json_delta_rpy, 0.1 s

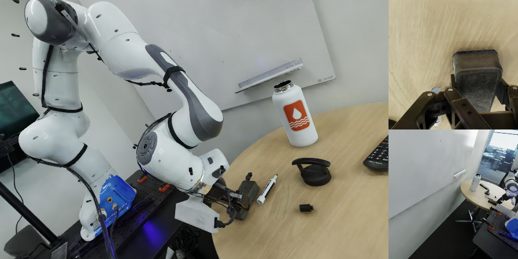R 385 203 20, -3 40 -92, -100 -6 0, 48. Camera 770 -69 430, -79 55 -28, 61 63 -48

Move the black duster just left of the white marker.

{"arm": {"grip": 0.09}}
